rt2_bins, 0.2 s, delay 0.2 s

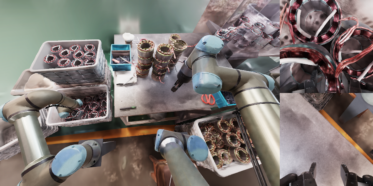R 341 -266 984, 0 -1 -100, -71 70 -1, 48. L 431 754 274, 0 0 -100, 73 68 0, 48. Camera 73 7 1496, 42 -8 -90, -7 -100 5

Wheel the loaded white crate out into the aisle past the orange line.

0 128 128 128 128 128 128 114 115 136 149 128 128 102 170
